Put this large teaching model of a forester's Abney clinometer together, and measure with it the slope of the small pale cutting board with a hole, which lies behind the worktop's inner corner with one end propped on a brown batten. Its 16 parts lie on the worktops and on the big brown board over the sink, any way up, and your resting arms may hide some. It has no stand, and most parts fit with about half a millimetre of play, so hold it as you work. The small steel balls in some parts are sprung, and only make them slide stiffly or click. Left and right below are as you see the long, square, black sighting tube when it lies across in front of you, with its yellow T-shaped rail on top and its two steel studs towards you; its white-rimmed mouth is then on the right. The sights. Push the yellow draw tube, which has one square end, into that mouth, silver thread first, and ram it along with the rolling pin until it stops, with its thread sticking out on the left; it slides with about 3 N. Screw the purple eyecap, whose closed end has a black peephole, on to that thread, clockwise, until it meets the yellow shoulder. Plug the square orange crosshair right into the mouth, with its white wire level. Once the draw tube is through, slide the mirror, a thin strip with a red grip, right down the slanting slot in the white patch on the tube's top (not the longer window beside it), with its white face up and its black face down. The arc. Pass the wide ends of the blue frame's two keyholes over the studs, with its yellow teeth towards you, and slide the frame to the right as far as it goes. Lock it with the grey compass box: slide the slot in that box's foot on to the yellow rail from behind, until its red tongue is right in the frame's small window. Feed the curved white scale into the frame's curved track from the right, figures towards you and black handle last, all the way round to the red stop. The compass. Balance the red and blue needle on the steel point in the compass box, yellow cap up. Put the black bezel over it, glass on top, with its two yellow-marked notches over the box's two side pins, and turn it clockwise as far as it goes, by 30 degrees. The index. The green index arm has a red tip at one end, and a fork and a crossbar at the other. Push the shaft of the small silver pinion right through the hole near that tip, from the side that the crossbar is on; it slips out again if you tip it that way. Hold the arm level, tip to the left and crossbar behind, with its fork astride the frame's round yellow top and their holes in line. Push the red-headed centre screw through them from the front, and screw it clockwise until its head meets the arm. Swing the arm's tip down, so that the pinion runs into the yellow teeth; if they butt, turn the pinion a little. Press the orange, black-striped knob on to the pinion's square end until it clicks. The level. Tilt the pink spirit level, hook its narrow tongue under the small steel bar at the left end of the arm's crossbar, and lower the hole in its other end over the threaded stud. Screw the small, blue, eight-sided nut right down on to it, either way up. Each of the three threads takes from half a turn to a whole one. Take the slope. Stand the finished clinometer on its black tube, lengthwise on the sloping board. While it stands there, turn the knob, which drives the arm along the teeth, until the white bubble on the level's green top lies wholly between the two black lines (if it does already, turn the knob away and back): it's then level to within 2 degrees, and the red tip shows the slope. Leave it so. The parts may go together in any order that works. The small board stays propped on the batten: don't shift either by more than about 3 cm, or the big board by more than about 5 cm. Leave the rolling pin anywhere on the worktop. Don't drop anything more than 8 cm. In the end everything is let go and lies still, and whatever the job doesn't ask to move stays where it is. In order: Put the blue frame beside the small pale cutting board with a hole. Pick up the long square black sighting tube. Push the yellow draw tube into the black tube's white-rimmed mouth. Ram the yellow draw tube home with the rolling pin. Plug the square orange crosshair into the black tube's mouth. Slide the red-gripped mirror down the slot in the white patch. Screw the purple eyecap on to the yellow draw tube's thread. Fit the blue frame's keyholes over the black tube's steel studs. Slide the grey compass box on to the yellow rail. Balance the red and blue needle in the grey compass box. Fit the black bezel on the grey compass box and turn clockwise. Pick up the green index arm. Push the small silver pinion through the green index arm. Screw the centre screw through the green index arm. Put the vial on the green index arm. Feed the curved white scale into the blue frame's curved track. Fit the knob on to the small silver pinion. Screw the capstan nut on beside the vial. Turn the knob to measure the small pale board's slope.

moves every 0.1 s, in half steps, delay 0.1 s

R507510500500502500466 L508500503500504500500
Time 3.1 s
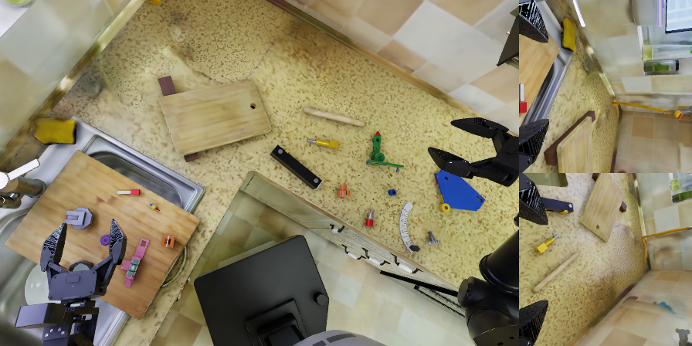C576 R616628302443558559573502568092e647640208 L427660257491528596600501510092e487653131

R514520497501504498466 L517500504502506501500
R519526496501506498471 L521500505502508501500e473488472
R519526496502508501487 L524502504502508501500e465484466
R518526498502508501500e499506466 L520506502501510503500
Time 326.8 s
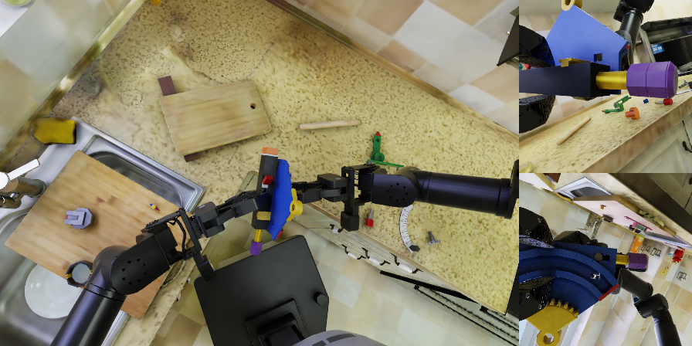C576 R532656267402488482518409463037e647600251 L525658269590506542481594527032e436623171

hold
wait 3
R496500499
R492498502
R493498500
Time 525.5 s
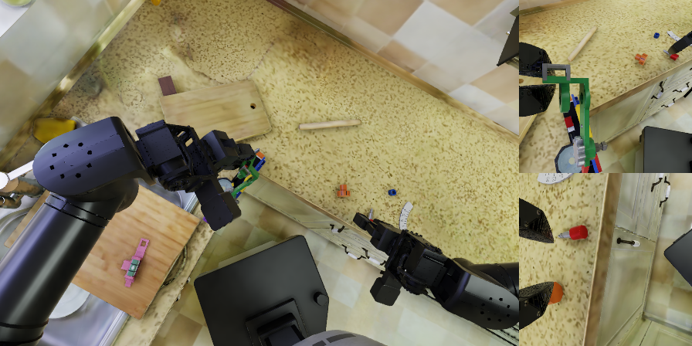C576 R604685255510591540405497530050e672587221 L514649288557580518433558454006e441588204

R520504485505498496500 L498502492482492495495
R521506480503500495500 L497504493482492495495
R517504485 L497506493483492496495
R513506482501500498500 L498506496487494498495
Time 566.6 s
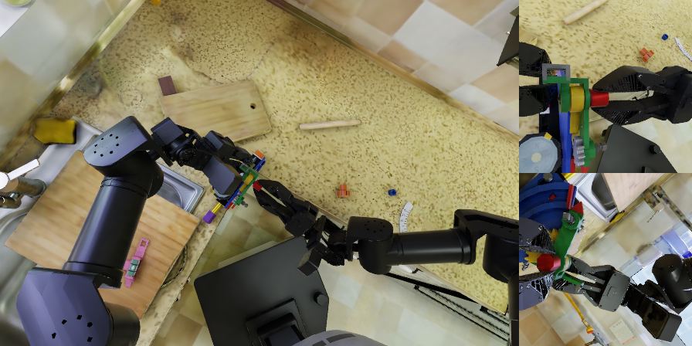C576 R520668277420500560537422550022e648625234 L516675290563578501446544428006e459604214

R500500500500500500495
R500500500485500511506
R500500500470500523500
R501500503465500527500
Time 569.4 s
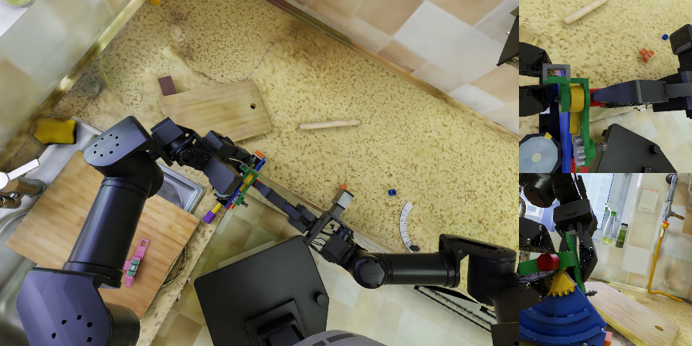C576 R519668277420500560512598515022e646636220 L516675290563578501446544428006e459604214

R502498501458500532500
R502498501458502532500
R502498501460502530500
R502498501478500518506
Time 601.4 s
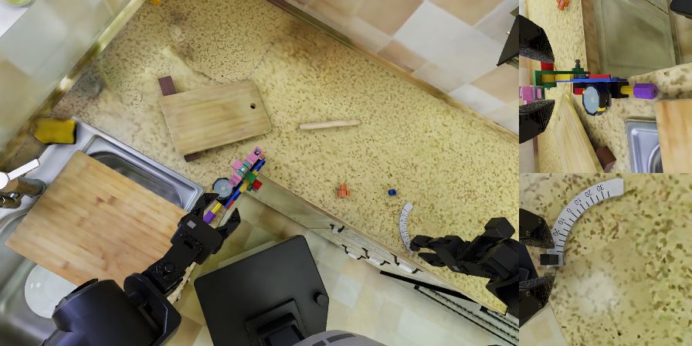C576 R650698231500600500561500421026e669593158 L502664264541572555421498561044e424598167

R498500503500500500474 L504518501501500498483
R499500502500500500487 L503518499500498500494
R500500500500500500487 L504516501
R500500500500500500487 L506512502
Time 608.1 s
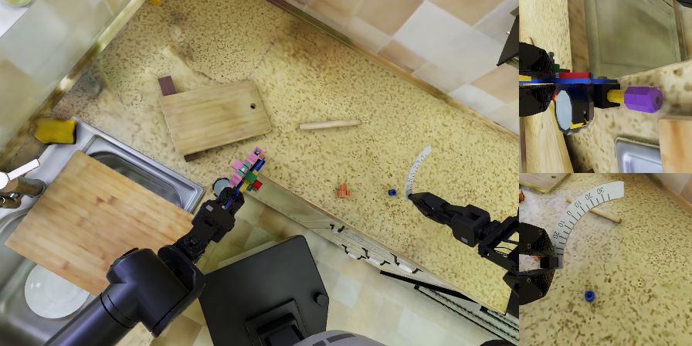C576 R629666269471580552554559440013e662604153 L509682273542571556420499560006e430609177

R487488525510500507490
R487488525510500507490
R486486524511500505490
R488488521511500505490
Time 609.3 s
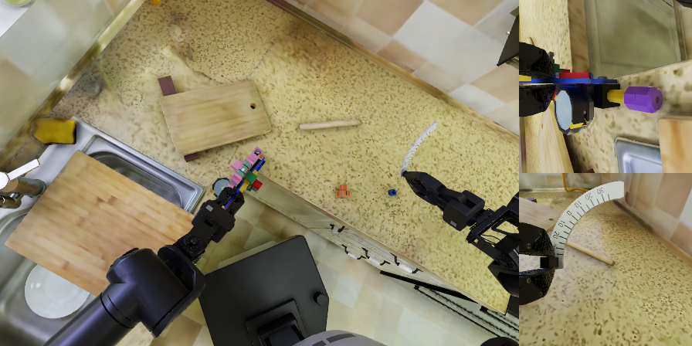C576 R621658283462563568546577455013e660613156 L509682273542571556420499560006e430609177

R487488523511498505490
R486488524511498505490
R487488525511500505490
R485486526510500507490
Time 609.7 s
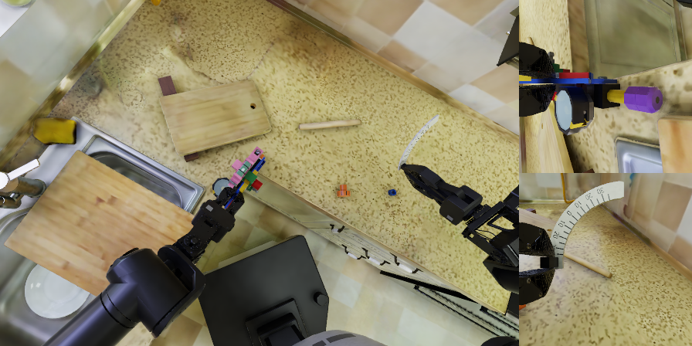C576 R619656288459556572543581461013e660616158 L509682273542571556420499560006e430609177

R486486524510500507490
R488488521511500505490
R488488521511500505490
R490490522508500506490
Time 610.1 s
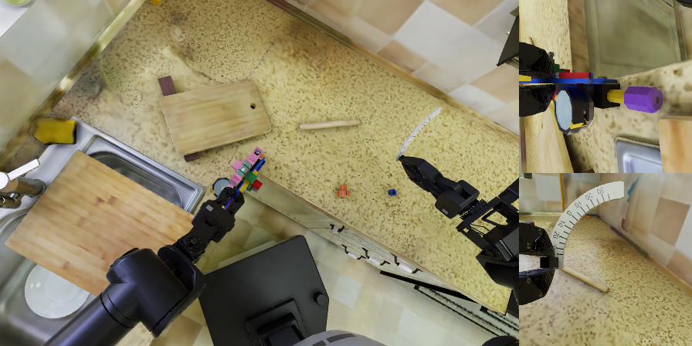C576 R616653293457549576540586467013e659619160 L509682273542571556420499560006e430609177

R491490520508500506490
R490490518508500506490
R491490516507500505490
R491492516505500503490
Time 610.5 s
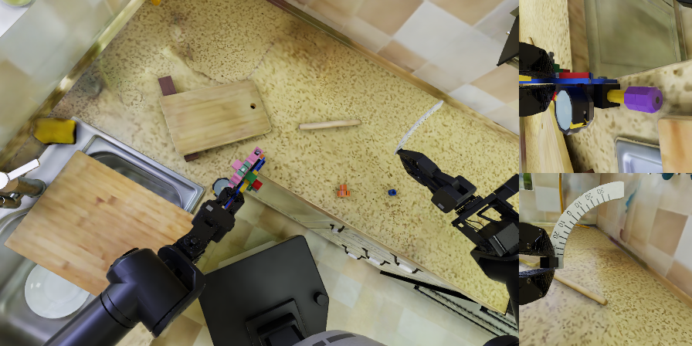C576 R614651297455543578537589473013e658622162 L509682273542571556420499560006e430609177

R493492514506500502490
R494492513506500502490
R495494511505500503490
R495494511505500503490
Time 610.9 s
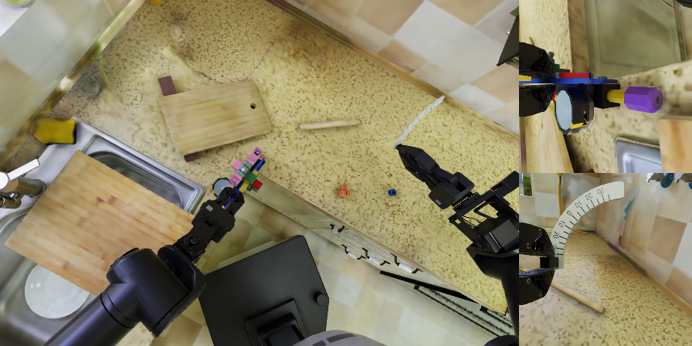C576 R612650299454540580536590476013e658623163 L509682273542571556420499560006e430609177

R496496509
R495496507503500502490
R495496507
R498496506503500502490
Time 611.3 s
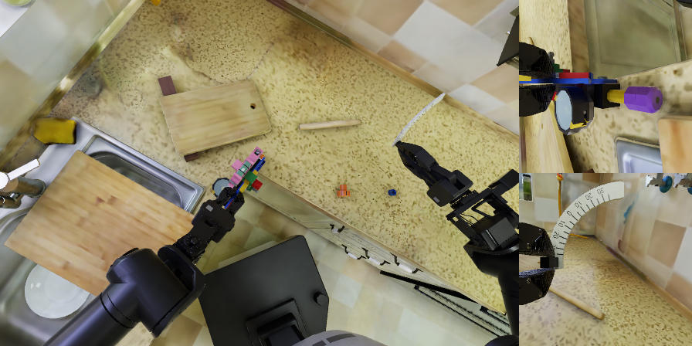C576 R611649301454537581534591478013e657624164 L509682273542571556420499560006e430609177

R498496506
R497496508503500502490
R495496507
R495496507
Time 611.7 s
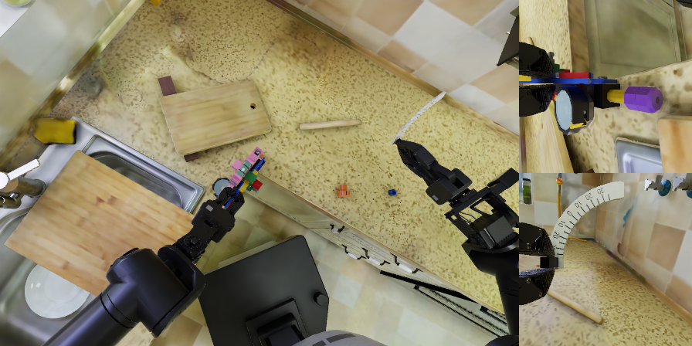C576 R611649302453535581533592479013e657625165 L509682273542571556420499560006e430609177

R495496507504500501490
R495496507
R498498506
R498496506503500502490
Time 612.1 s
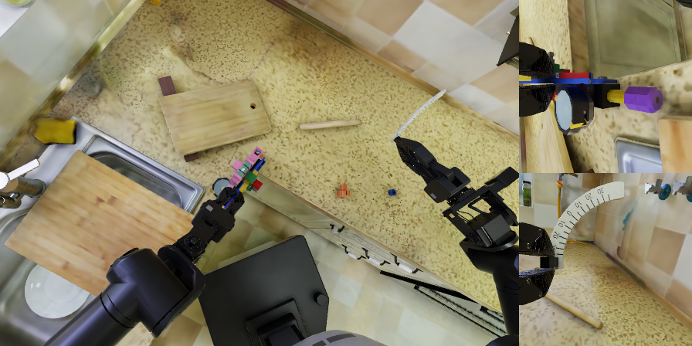C576 R610648303453533582532593481013e657626166 L509682273542571556420499560006e430609177

R498496506
R498498503
hold
hold
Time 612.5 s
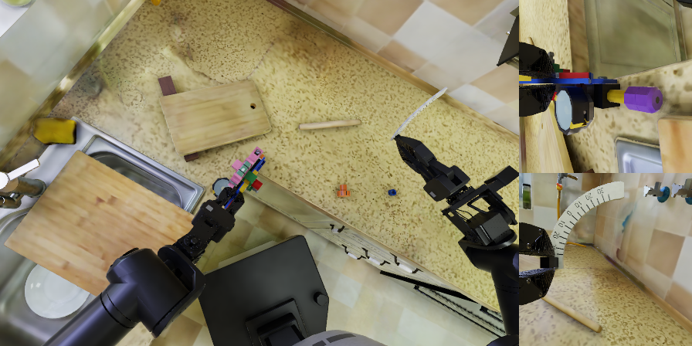C576 R610647304453531582532593483013e657626167 L509682273542571556420499560006e430609177

hold
R500500500520488468490 L501490503500502500495
R500500500538476434490 L502480504500506500495
R499498497541472426490 L504472512500512500495
R499498497539472430490 L508464520501514498494
R499500497526480452490 L507466525504510498495
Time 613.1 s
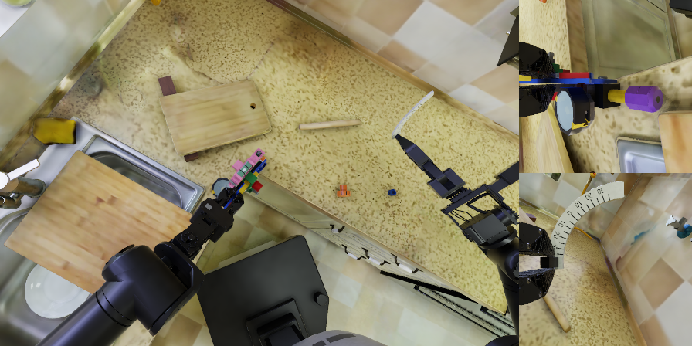C576 R610647304453531583572567516013e660623168 L509681273545573551424501566006e430607179

R498500496529480447490 L510468531507514497494
R499502497541474431490 L511474534506520499494
R493502495543470423490 L513476538506522499495
R495506494542470422490 L514476539507522497494
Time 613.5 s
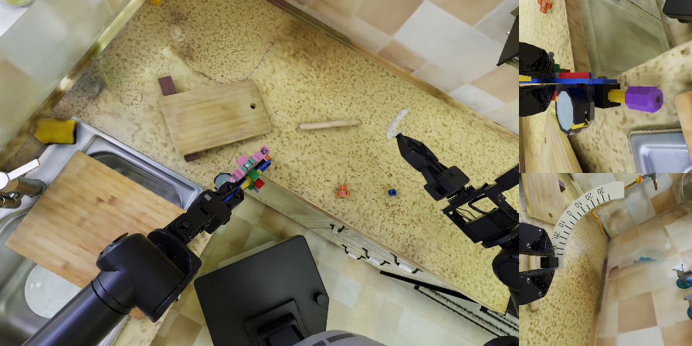C576 R610647305454530583588528539013e663618168 L510679276550573546432501573006e431606182

R493504493542468422490 L514478536507522497494
R495508494542470422490 L514480536504524498494
R496510495542470422490 L514480536504524498494
R499512494539470422490 L514478539507522497495
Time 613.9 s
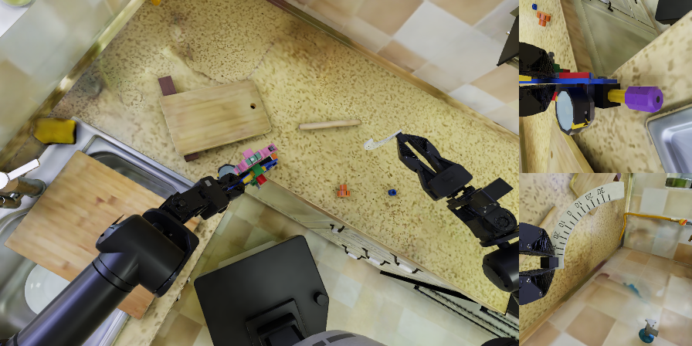C576 R610646305453530583575463555013e668610170 L512679280558573536445502584006e434604188

R501510496542470422490 L514484536507522497495
R502506497545472421490 L514490532504522498495
R503508495542472422490 L512500528504516498495
R501504496542470422490 L512504525504512498495
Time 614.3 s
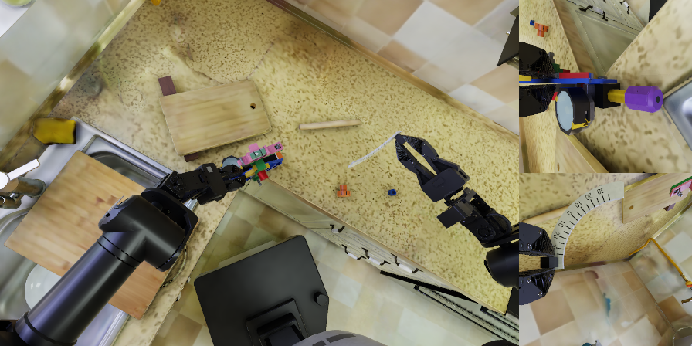C576 R610647304453530583527416546013e673601174 L513680284563573528458501591006e437604194

R489502495528482449490 L509502518504508498495
R478504492512496479490 L509498511
R469502488507498490490 L507500505
R467504487508498491490 L507500505
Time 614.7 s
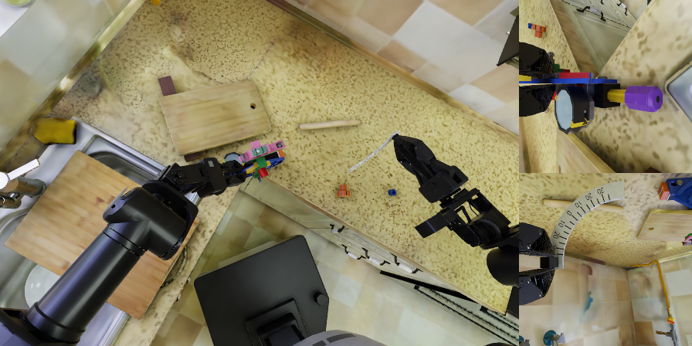C576 R607647304454530584495405531013e675596177 L514682287564572526462500592006e440605197

R478504492506500495490 L505500503
R477504491503500495490 L503500502
R474500492506500492490 L503500502
R466498489508498491490 L503502502
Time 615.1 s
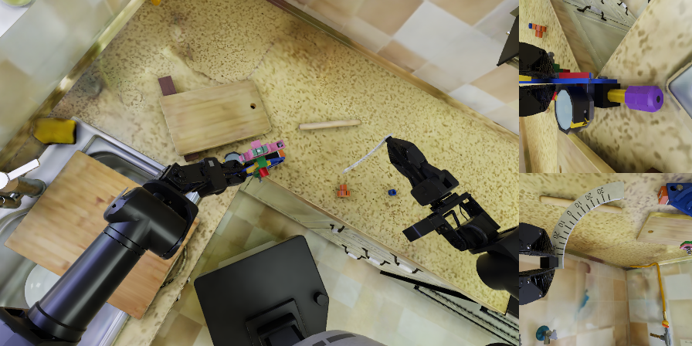C576 R603648302456528585489404527013e675597179 L514682287565572526462500593006e440605197

R466500489508498491490 L504502501
R468502490508498491490 L503504499
R468502490507498493490 L503504499
R470502491506498492490 L503504499
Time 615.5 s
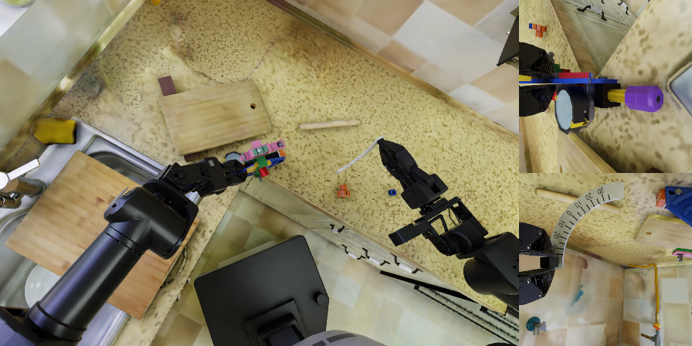C576 R597647301457526586483404520013e676597183 L514682287565571526462500593006e440606197

R468500490507498490490 L503504499
R468500490508498491490 L503504499
R466502489508498491490 L503504499
R468502490507500490490 L503504499
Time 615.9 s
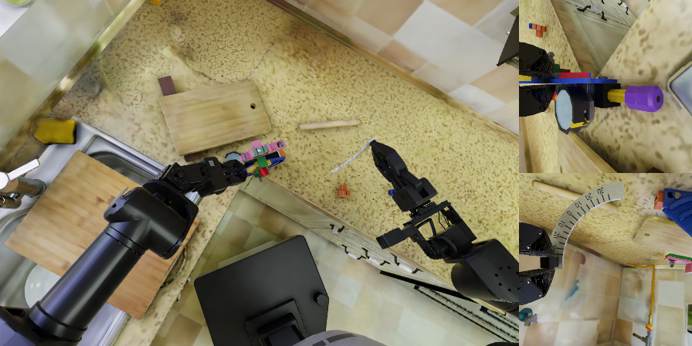C576 R592647299458524588476404514013e676598189 L514682288565571526462500593006e440606197

R466504489506498492490 L503504499
R466502489507498493490 L503504499
R469502488508498491490 L503504499
R465504488507498490490 L503504499
